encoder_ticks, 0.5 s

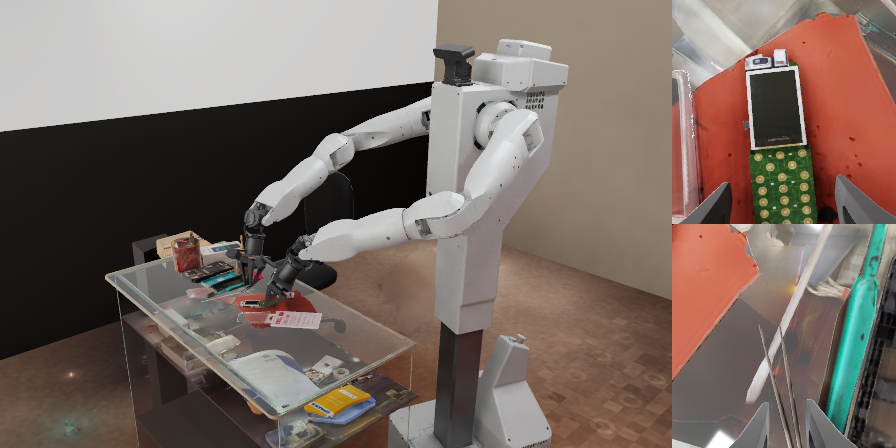R joints -71 -19 95 46 -82 -49 9, 797 -63 20, 25 28 -93, 54 -84 -10, 19. L joints 65 31 -90 -68 85 34 -17, 773 86 23, 54 -22 -81, -44 -89 -6, 56. Torso joints -39. Base. Camera 1179 1668 860, -35 -87 -34, -93 37 0
1235,1828,3132,2575,1118,1493,2152,19,2792,2399,1020,1270,3021,2434,1851,56,-39,0,0,2048

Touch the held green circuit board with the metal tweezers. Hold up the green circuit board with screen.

1239,1831,3135,2567,1120,1497,2156,20,2789,2395,1019,1276,3017,2434,1854,58,-39,0,0,2048
